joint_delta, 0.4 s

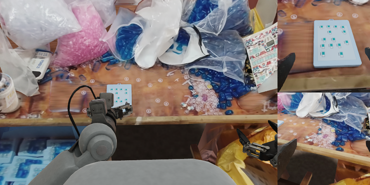R joints -100 61 72 133 40 -31 -25, 424 -329 171, 93 26 -28, 27 -96 1, 100. L joints 36 -64 12 -114 -77 36 -68, 582 89 54, 80 -5 -60, 1 -100 9, 100. Camera 7 12 864, 61 -2 -79, -1 -100 1

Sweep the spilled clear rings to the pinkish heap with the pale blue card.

L455509560529473451486500
